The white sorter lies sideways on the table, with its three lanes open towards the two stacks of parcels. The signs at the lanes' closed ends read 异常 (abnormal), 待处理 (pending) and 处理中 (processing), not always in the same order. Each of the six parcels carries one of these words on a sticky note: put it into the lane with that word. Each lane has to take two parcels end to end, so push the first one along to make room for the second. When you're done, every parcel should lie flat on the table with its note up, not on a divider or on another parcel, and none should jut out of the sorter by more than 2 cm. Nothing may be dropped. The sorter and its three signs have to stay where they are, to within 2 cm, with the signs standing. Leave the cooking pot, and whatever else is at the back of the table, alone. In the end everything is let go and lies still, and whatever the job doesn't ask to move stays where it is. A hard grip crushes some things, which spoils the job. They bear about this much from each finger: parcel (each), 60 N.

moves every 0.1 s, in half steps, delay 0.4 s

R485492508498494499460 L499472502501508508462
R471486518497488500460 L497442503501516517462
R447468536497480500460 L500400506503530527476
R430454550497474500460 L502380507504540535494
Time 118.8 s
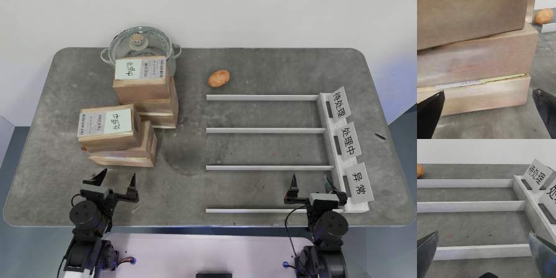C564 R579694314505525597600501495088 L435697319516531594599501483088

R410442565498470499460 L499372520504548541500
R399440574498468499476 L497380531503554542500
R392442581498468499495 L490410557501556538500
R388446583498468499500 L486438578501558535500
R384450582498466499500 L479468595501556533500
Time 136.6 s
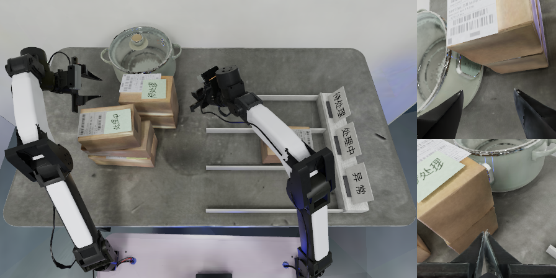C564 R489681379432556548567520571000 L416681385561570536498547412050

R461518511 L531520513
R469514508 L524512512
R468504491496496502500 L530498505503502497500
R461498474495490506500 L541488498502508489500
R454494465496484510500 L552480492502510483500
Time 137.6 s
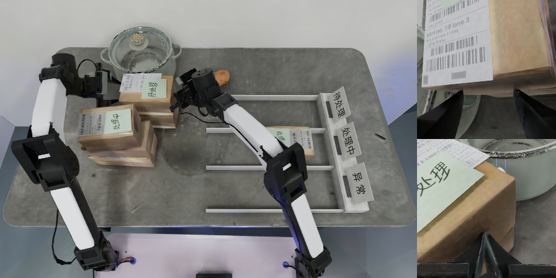C564 R474688384433556548568520571000 L430690388561570537497549413050

R449460456498478511500 L560452489498514477500
R447480454496478510500 L560472489498514477500
R447488454496478510500 L560482486498514477500
R447488454498478511500 L560480489500514479500
R447484457498478511500 L559476490501512477500
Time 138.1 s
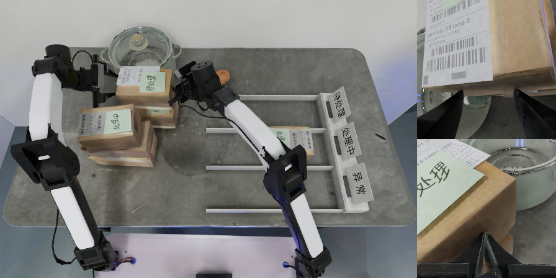C564 R473680385432555549568520571000 L430681389561569538497551414050

R447482457500478513500 L559474490501512477500
R447482457500478513500 L559474490501514477500
R447482457500478513500 L559472490500514479500
R447482457500478513500 L559474490501514477500
R446482456500478513500 L559476490500512479500
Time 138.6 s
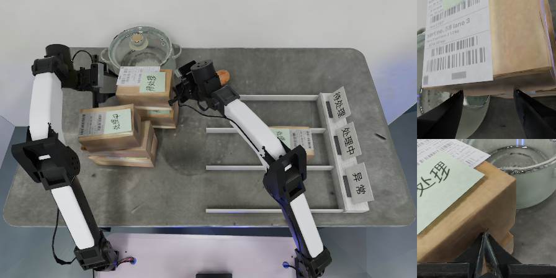C564 R474680384433556549568520571000 L430682388561569537497549413050

R446482456500478513500 L559476490501512477500
R447480457500478513500 L559474490503512479500
R469472460500482513500 L585466497503516479500
R487464463500484513500 L609456502501520480500
R525458471500488513500 L648454506500524479500
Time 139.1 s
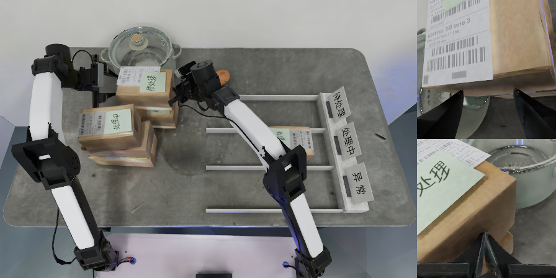C564 R474681384433556549568520571000 L430682388562570537497549413050

R546460474500488513500 L670460505496526478500
R564472478501484514500 L687476501496522478500
R567484481501478517500 L692490495494520479500
R566490478501472517500 L692494489496516480500
R568488474504470517500 L691496481497512482500
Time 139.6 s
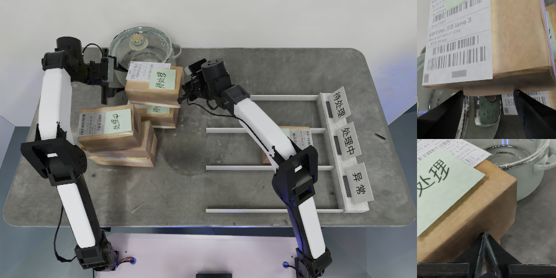C564 R484678385436557552572520566000 L441678392563569536492552415050

R564488466506466518500 L688498469499510483500
R564488463507464519500 L686496465500508484500
R562492461507462519500 L686502460500508484500
R562498461506464518500 L684508458500508484500
R560504462504464520500 L683514457500508484500
